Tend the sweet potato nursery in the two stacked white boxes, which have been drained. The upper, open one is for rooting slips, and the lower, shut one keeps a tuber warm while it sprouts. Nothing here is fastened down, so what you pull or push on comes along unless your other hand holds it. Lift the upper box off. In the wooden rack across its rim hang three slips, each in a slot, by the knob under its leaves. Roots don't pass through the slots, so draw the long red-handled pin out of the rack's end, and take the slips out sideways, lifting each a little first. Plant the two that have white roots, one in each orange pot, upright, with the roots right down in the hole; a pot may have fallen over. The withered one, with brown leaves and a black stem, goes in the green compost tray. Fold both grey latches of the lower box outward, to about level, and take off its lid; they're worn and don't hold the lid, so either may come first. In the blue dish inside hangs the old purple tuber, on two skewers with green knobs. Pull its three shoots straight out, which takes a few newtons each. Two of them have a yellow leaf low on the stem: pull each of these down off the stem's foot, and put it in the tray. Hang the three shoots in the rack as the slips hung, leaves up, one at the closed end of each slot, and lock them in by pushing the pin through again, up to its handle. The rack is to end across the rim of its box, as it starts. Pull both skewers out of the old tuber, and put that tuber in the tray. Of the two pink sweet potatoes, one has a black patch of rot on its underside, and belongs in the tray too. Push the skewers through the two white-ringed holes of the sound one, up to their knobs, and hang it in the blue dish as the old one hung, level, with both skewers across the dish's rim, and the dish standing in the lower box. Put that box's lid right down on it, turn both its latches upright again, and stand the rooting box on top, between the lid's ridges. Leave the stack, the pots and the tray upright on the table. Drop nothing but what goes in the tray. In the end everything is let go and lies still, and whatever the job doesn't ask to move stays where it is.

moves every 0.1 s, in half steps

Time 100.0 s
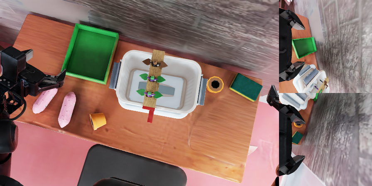C580 R607688289504556583600498497107e573687181 L441692309542557570586500449107e410683197

L506516483501512502500
L513530465503526501500
L515562437501536504500
L515580422502542506500
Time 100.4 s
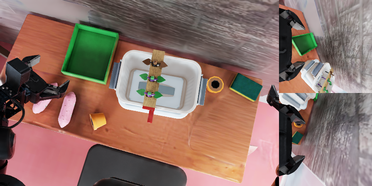C580 R607688289504556583600498497107e573687181 L445698302556554563573504432107e405677188

L517598410498540505488e446430431
L518600412498538505488e450436453
L520600411498536505483
L523598412497536503489
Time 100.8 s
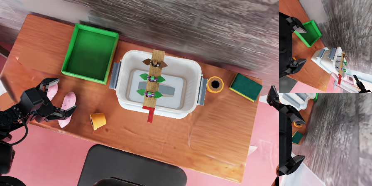C580 R607688289504556583600498497107e573687181 L450716286569555547552507415091e397667178

L522598417499534503487
L520598422499532503491
L520604428499528503494
L519606437501526502500
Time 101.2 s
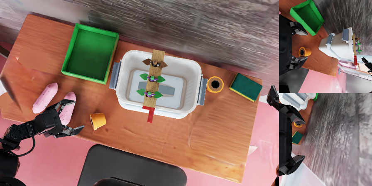C580 R607688289504556583600498497107e573687181 L454736271577556531532509406080e395665179

L514582456500518500500
L509560473498512501500
L505528490
L504508499
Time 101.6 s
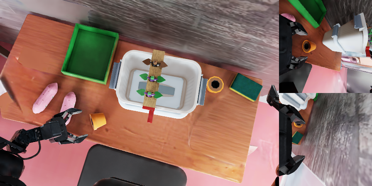C580 R607688289504556583600498497107e573687181 L455746266578557525525509403080e396668183

hold
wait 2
L513520506
L524542508
L533544509
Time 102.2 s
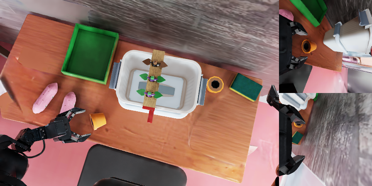C580 R607688289504556583600498497107e573687181 L457750267578557525524509403080e397671185

L534536511
L535528513
L534526511
L522516507502500499460
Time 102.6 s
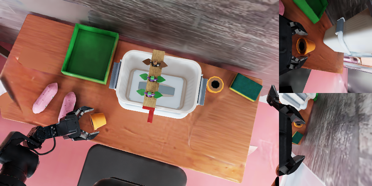C580 R607688289504556583600498497107e573687181 L464757269578557525524509403075e401676189

L508506504502500499460
L501500502500500500460
L500500500500498500460
L500500500500498500460
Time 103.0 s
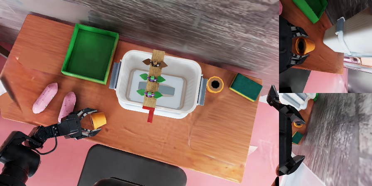C580 R607688289504556583600498497107e573687181 L465757269578557526524510404062e402676189

L502500499500500500460
L499470498
L499440498
L498454501
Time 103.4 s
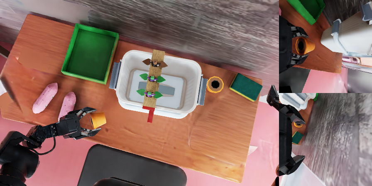C580 R607688289504556583600498497107e573687181 L465751269578557525524510403062e401674187

L497484499
hold
hold
hold
L497498499502506512490
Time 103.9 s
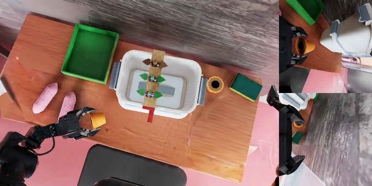C580 R607688289504556583600498497107e573687181 L465750269578557526524510404062e400673186

L497496497505514524490
L498488494510526537490
L498486490511532547490
L503484490513534551490
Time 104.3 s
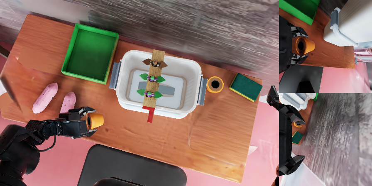C580 R607688289504556583600498497107e573687181 L462749268560578517501521402062e395671189

L504488488512534549490
L505490490512534549490
L505494492512534549490
L507494491511536547490
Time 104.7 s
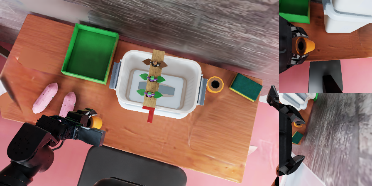C580 R607688289504556583600498497107e573687181 L460748266534593513473523406062e392671195

L505496492512536549490
L505498492512534549490
L507502491512534549490
L503508490512534549490
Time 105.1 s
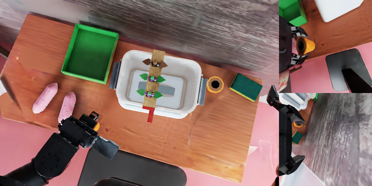C580 R607688289504556583600498497107e573687181 L458748264496598519441513420062e395676205

L505510490512534549490
L505520492508526538490
L508530493505518524490
L504536499502508512490
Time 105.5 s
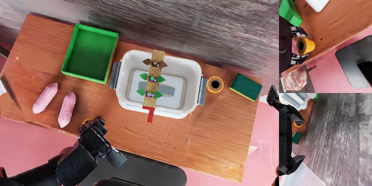C580 R607688289504556583600498497107e573687181 L458751263477594526428501431062e400680208

L504540499
L503524501
L502510499
L501506497
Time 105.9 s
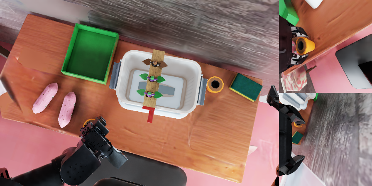C580 R607688289504556583600498497107e574687182 L458756263475593527427500432062e402681208

L501504497
L501504497
L501506497
L501506497
L501504497
R481490505496486500500 L501504497
R461480510492474496500 L501506497
R443462519487460494500 L501506497500502500516
R423452523485448493500 L501504497500502500516
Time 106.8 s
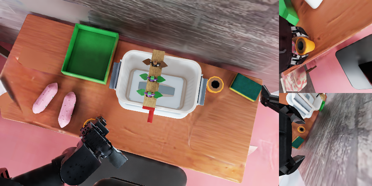C580 R599686291489561579599499514107e582683183 L459756263476593527427501432063e402681208

R423436527486448490490 L504484494498500501514
R421432528486450490490 L507464491498500501505
R418422531488454490478 L510438488499502496500
R416416534488456492483 L510422481497502493500
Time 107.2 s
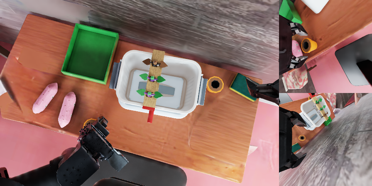C580 R581674295465570563587499549094e601669196 L460749262476594525427500432077e401680208

R415410534491456493475 L498420477486500475500
R416408534490458491483 L486426473476498460500
R414410532490460491474 L477420500477488455500e411422514
R415408534491460493482 L482416520475482456500
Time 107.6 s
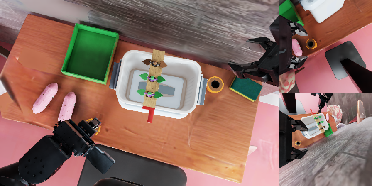C580 R560657301450577539565504576061e607648219 L459732257505600507432508427077e385668210

R414416532491460493474 L483408547476474460492
R416426532491460493483 L485406561477470462492
R423464527492464495482 L489406573478468464489
R433496525494470496490 L488408577478466464493
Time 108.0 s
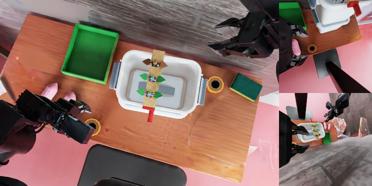C580 R545647305445581521545507589039e603633233 L458716265530595491448508415069e379660212

R444550517492476496494 L496412585480462463491
R454584513493480498500 L498416592481460467494e521528526
R460612508493484498500 L507424604486456469500e520524552
R463622505493486498500 L509432614490452474500
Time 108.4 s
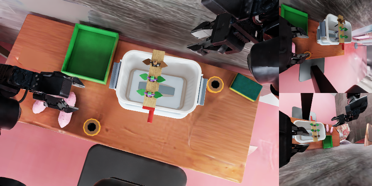C580 R535660309444582510531509595033e598637237 L459699281556582489475503403060e383665217

R463626503491484499500 L511450592492462479500
R463628505491484499500 L513462568494472485500
R472600504493490498500 L508482533497486493500e504498526
R477574500496492500500 L505492513e492488512
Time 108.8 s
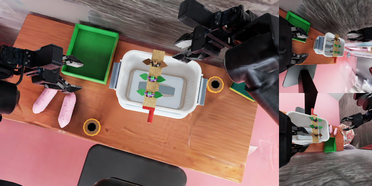C580 R528684310444583501520513597033e592647237 L461692295566575498496500400060e387669225

R487534500
R495514498
hold
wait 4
R498516501
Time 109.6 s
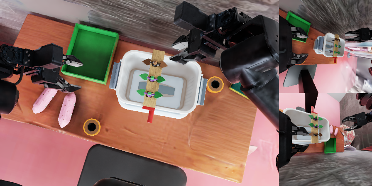C580 R527688310444583500519513597033e590649237 L461692295566575498496500400060e386668225

R496530500
R494552496
R492564495
R493566492
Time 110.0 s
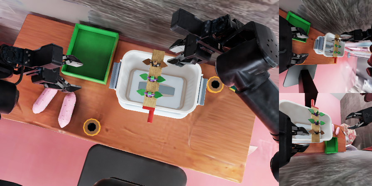C580 R526696311444583500519512597033e589652236 L461692295566575498496500400060e386668225

R493562494
R497536497497500499467
R499514496497500499467
R499500498498498501479
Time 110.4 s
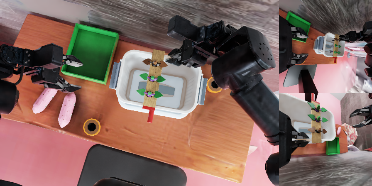C580 R525703310444583499519514597003e587655235 L461692295566575498496500400060e386668225

hold
hold
hold
R500472500
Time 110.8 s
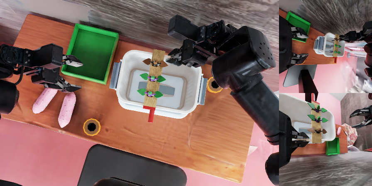C580 R526703310444583498519515597003e587654235 L461692295566575498496500400060e386668225

R500444500
R499452503
R500476504
hold
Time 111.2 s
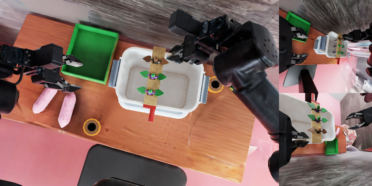C580 R526697310445583498518514597003e588652236 L461692295566575498496500400060e386668225

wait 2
R517490487
R531484475501496502498
R555480460
R568476449501494502498
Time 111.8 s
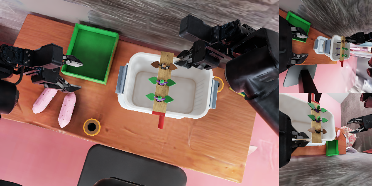C580 R533693304444583497515514598003e595652230 L461692295566575498496500400060e386668225

R572480441501502502498
R569486438500512500498
R563498429498522501498
R560504426500528500498
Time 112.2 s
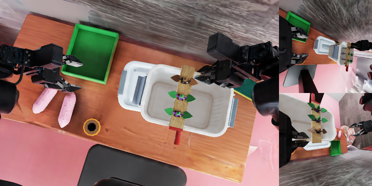C580 R546690292443582503526514596003e606652215 L461692295566575498496500400060e386668225

R558510421500532500498
R554512418498534501498
R556514417498536501498
R556514417498536501498
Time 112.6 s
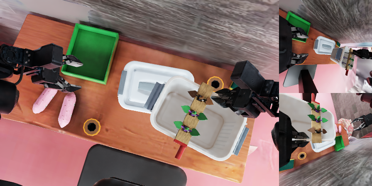C580 R556691279445582516546514588003e612654198 L461692295566575498496500400060e386668225

R556516415497536499498
R554516416497536499498
R553516414498536501498
R555518413496538501498
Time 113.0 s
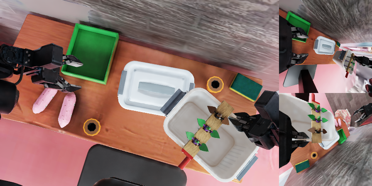C580 R569692262452582532569513571003e611657172 L461692295566575498496500400060e386668225

R552522412496538501498
R549520415497538503498
R548530422496540501498
R544540430496542501498e432508398
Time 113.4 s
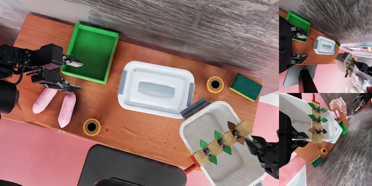C580 R579696247462582543586514549003e599661151 L461692295566575498496500400060e386668225

R538554441499542503498e424510411
R537562450498542501498
R529574459497544503498
R526578467499544503498
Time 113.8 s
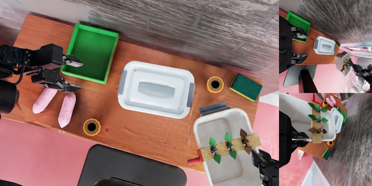C580 R587709239478582552597513521003e583665138 L461692295566575498496500400060e386668225

R525584469499546503498
R523584470500546504498
R520582473500544504498
R520580473499542503498
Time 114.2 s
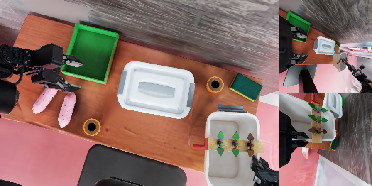C580 R593725234495582557599513490003e565671134 L461692295566575498496500400060e386668225

R511562483499526503498e453508494
R503546490499514503498e483498494
R502534495
R499532496
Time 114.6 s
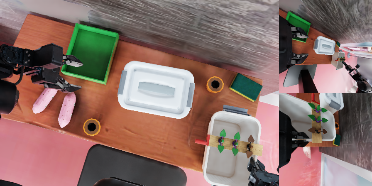C580 R595733233500582557597514480003e559672133 L461692295566575498496500400060e386668225

R497520497
R499508496
hold
hold
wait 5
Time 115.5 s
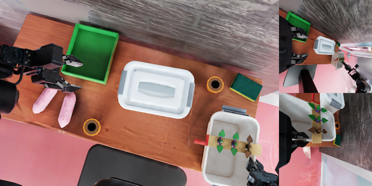C580 R594735233500582557597514480003e559672133 L461692295566575498496500400060e386668225

R499502498500500500528
R499502498500500500528
R500500500500500500522
R501498502500500500506
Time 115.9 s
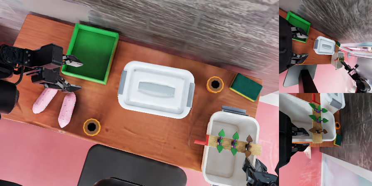C580 R594736232500582557597514480029e559671133 L461692295566575498496500400060e386668225

hold
R500498504
R500498504
R501498504
R503478501
R502458499
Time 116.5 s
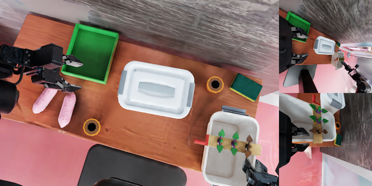C580 R594735231499583556597514480029e559671133 L461692295566575498496500400060e386668225

R502430499504496499500 L519506489
R502418495 L539512479500504500500
R509438501507478497500 L576522458499508498500
R511462511513460500500e577442467 L602530447500508496500
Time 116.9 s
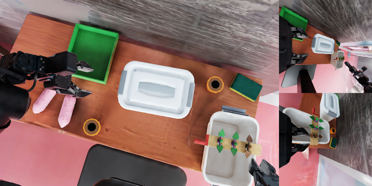C580 R594721232495580559598516487029e562669131 L468695292565576497496500400060e388669226

R515488505510452498500e591432470 L619530436500510494495
R516498503510450498500 L619530436498510494495
R514502503510450498507 L617530437499510496491
R515504505508452499507 L617530437499510496494
